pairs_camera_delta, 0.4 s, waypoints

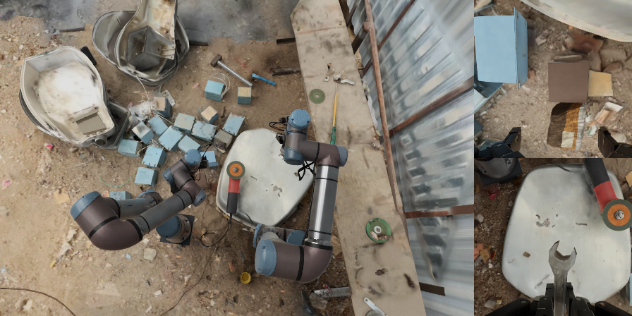R 234 -51 1326, 2 29 96, -89 -44 15, 16. L -264 85 1596, -21 29 93, 15 95 -27, 87. Camera 1615, 0 -30 -95

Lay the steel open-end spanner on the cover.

R: position x=-46 y=-24 z=+166 rotation rx=+0.9 ry=+0.0 rz=-2.5 grip=-16 | L: position x=+0 y=+0 z=+0 rotation rx=+0.0 ry=-0.1 rz=+0.0 grip=+1
